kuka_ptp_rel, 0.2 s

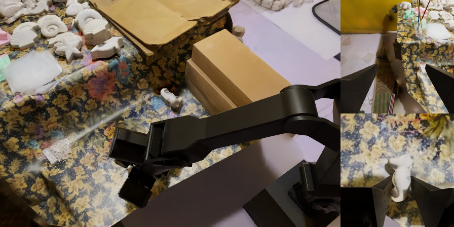R joints 51 105 64 -27 7 18, 267 -12 18, 32 20 -93, 53 -85 0, 28. L joints 1 71 73 -44 0 0, 355 315 261, 74 1 -67, 1 -100 -1, 86. Camera 57 42 617, 44 -28 -85, -54 -84 0

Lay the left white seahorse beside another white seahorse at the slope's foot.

R: PTP_REL {A1 -0.35, A2 -3.02, A3 1.94, A4 -4.91, A5 -0.03, A6 -0.13}
R: GRIP(0.0)
